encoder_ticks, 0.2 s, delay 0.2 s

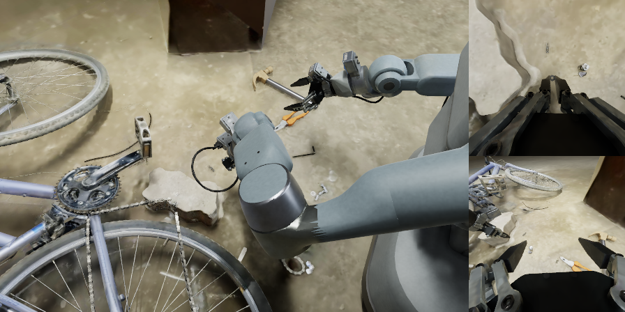R joints -91 67 22 116 21 -25 9, 429 -208 247, 83 12 -55, 14 -99 0, 101. L joints 3 -69 73 -70 -107 29 -36, 520 19 100, 29 -13 -95, -40 -92 0, 10. Camera 247 559 1052, 24 -51 -83, -90 -43 0
1018,2806,2302,3368,2283,1758,2147,101,2086,1259,2880,1246,826,2382,1643,10

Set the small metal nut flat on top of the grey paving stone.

1018,2806,2302,3368,2283,1758,2147,101,2063,1285,2853,1284,772,2389,1626,3
